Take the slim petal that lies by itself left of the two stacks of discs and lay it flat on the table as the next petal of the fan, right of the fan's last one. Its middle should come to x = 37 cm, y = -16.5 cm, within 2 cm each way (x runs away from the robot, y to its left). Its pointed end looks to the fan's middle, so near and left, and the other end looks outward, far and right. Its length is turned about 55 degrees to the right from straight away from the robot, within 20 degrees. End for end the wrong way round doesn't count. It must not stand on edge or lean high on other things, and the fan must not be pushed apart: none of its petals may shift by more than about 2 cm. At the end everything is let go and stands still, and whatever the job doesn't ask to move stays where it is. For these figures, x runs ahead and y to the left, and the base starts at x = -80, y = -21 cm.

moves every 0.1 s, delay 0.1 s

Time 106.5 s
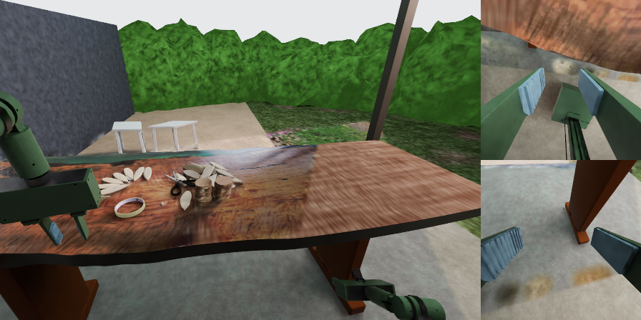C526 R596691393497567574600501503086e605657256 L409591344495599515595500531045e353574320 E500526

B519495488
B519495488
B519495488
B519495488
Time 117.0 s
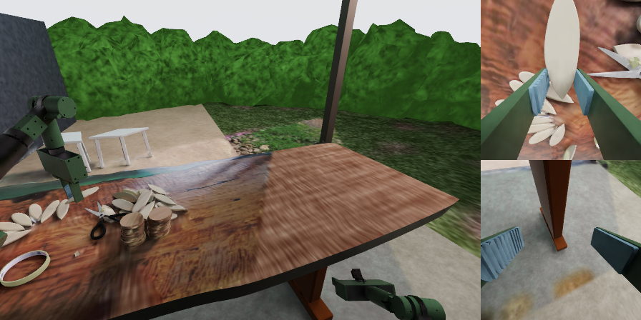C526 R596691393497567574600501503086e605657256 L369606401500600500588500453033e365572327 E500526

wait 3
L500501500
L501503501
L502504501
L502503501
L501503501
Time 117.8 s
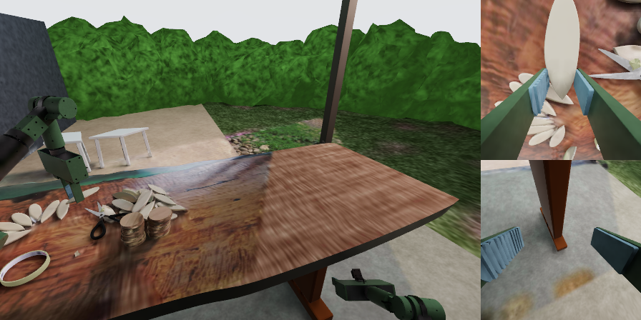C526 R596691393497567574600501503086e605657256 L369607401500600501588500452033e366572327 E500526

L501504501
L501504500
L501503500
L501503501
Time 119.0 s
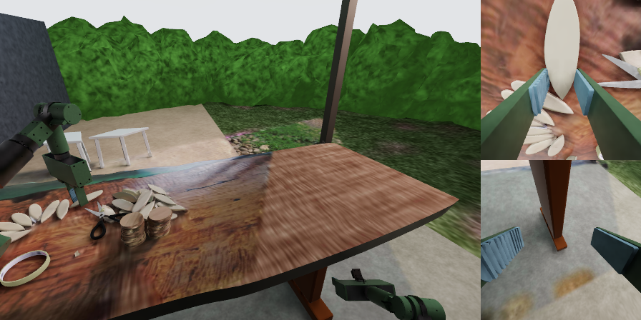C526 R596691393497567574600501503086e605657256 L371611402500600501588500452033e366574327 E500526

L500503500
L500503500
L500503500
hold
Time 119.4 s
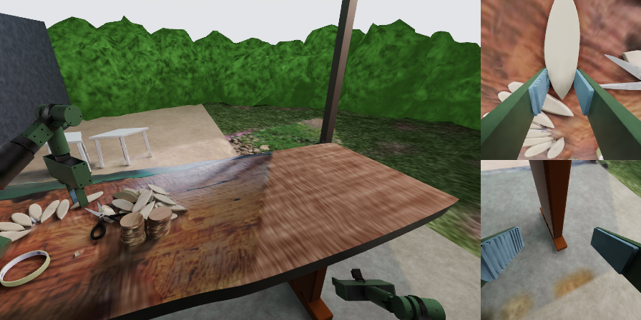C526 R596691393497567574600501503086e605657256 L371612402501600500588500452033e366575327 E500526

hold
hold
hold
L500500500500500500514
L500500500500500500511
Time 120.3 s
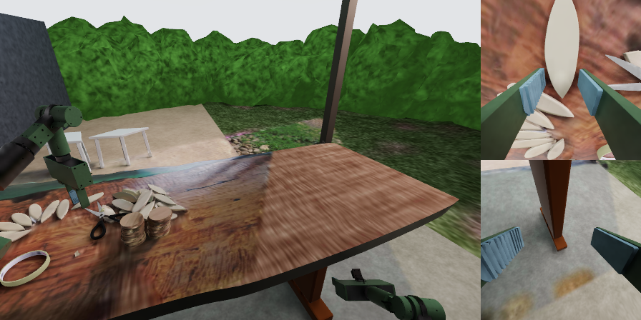C526 R596691393497567574600501503086e605657256 L371612402500600500588500452044e366574327 E500526

L500495500
L500490500
L500480496
L500472492
L500468484
L500466477
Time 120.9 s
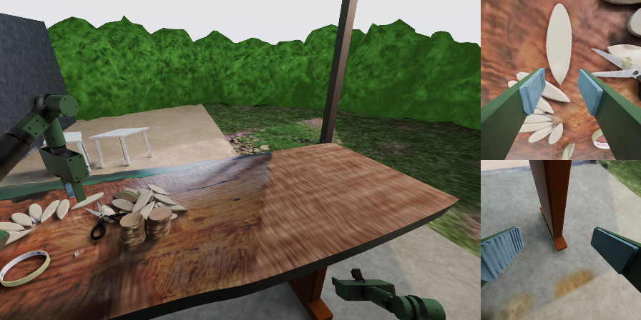C526 R596691393497567574600501503086e605657256 L371603399500600500587500452044e366572327 E500526

L499473480
L499480485
L500489492
L500497499e494495498
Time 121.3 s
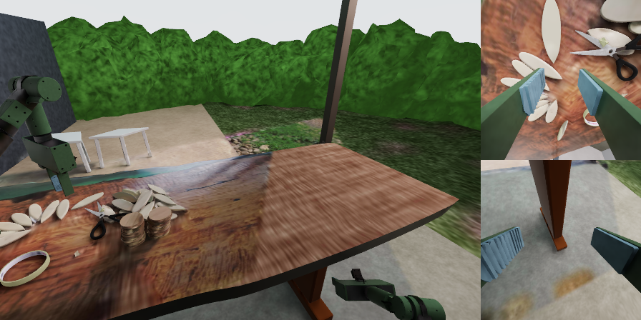C526 R596691393497567574600501503086e605657256 L371592391500600501587500451044e363570326 E500526

Le495496498
hold
hold
hold
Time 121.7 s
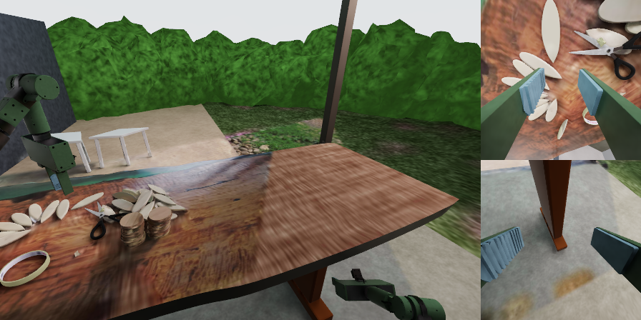C526 R596691393497567574600501503086e605657256 L371592392500600501587500451044e362569326 E500526

hold
hold
hold
hold
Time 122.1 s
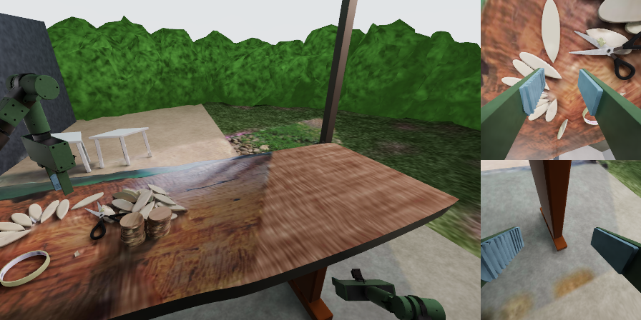C526 R596691393497567574600501503086e605657256 L371592392500600501587500451044e362569326 E500526

hold
hold
hold
hold
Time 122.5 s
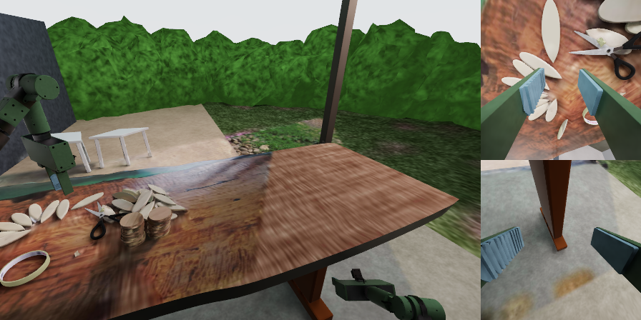C526 R596691393497567574600501503086e605657256 L371592392500600501587500451044e362569326 E500526

hold
hold
hold
hold
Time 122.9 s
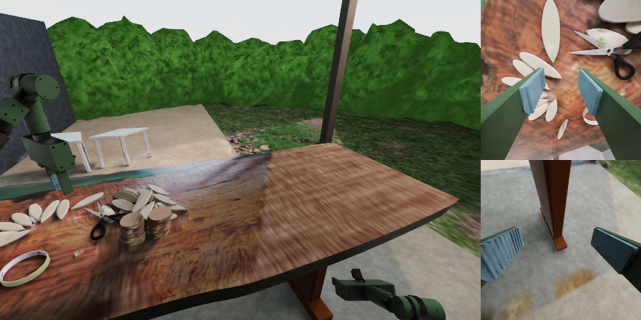C526 R596691393497567574600501503086e605657256 L371592392500600501587500451044e362569326 E500526

done
